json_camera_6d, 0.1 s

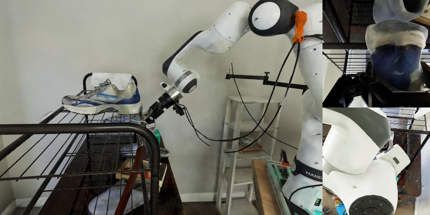R -79 58 936, -75 66 5, 18 28 -94, 72. Camera 512, 5 -96 -27
{"arm": {"position": [-0.079, 0.058, 0.936], "rotation": [0.637, 0.698, 0.328, 0.178, 0.281, -0.943], "gripper": 0.072}}

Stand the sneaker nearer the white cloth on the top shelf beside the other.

{"arm": {"position": [-0.064, 0.062, 0.927], "rotation": [0.644, 0.686, 0.339, 0.209, 0.269, -0.940], "gripper": 0.032}}
